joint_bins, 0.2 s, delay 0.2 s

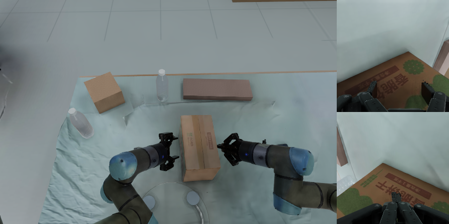R joints 83 -71 132 -182 -51 -97, 550 -209 103, 46 58 -68, -82 -1 -57, 0. L joints 38 -56 112 -194 -89 50, 555 -31 95, 48 -57 -67, 82 1 57, 74. Camera 221 10 887, 54 -1 -84, -3 -100 0

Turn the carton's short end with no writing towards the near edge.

131 128 128 126 126 131 0 126 127 127 130 130 126 216
